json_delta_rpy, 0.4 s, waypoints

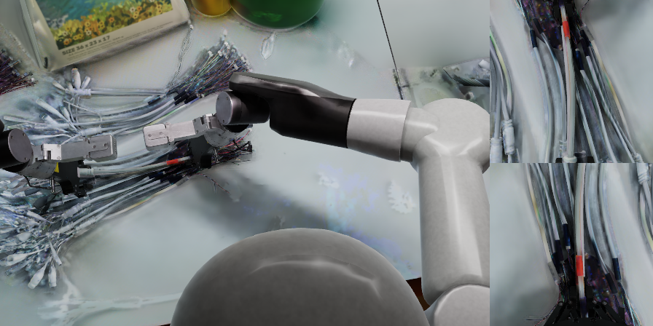R 411 84 36, -2 47 -88, 100 4 0, 11. L 409 311 44, 0 -27 -96, -100 3 -1, 33. Camera 108 23 1088, 25 -5 -97, -19 -98 0

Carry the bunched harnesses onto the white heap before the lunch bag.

{"right": {"position": {"x": 5.0, "y": 4.4, "z": 0.2}, "rotation": {"roll": 0.3, "pitch": 0.1, "yaw": 1.2}, "grip": 0.40}, "left": {"position": {"x": -1.0, "y": 5.5, "z": -5.9}, "rotation": {"roll": 0.3, "pitch": 0.2, "yaw": 1.6}, "grip": 0.69}}
